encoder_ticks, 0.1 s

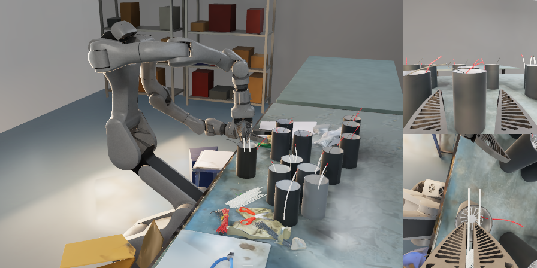R joints 14 12 -111 -63 41 -52 57, 505 146 175, 8 3 -100, 96 26 9, 13. L joints 98 24 -7 -66 -30 -32 -27, 574 409 107, 99 -14 0, -14 -99 0, 119. Camera 952 -1670 884, -32 88 -34, 94 34 0
2205,2185,785,1337,2512,1461,2699,13,3165,2320,1965,1300,1708,1680,1744,119

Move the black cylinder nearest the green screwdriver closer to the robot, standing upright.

2252,2085,839,1158,2551,1393,2617,14,3078,2311,1987,1372,1729,1684,1745,120
